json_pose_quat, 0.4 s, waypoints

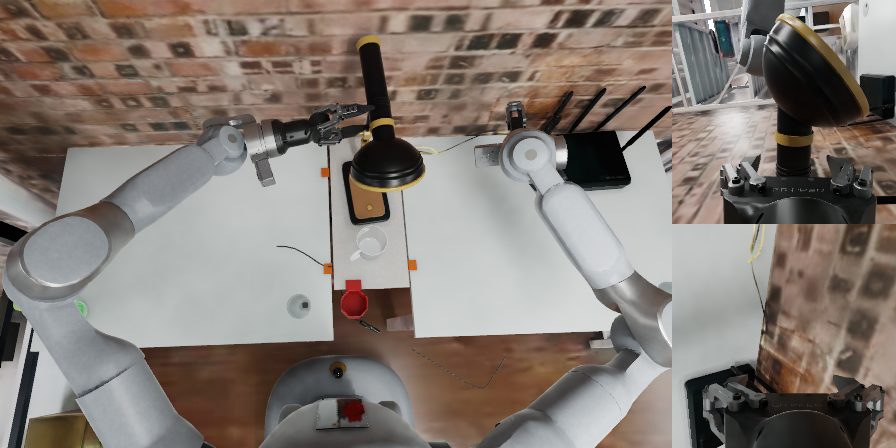R 669 -438 284, 62 -31 -72, 78 17 60, 101. L 616 -79 438, 19 -98 0, 11 2 -99, 80. Camera 168 5 1148, 31 -1 -95, -4 -100 0
{"right": {"position": [0.669, -0.438, 0.284], "rotation": [0.360, 0.636, 0.673, 0.108], "gripper": 0.101}, "left": {"position": [0.616, -0.079, 0.438], "rotation": [0.107, -0.030, 0.707, -0.699], "gripper": 0.080}}

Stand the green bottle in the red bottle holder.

{"left": {"position": [0.622, 0.044, 0.437], "rotation": [0.085, -0.203, 0.594, -0.774]}}
